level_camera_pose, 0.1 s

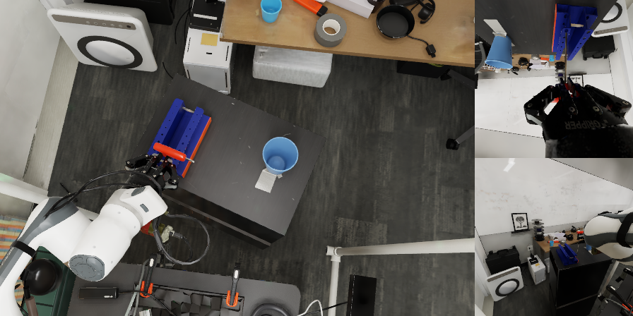R -170 1035 254, 31 56 77, -93 1 37, 16. Camera 1257, 0 97 23, 100 0 0
R458759314531556577407501537016

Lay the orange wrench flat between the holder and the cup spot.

R463760315528567569407500538000
